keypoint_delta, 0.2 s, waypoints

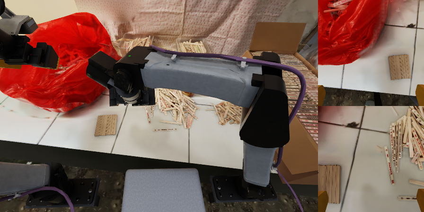R -79 384 342, -8 84 54, 99 3 10, 93. L -340 246 339, 1 89 46, 100 -1 0, 93. Camera 548, 3 78 63, 100 -3 0

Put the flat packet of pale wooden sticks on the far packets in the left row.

R468509504507504500508503491
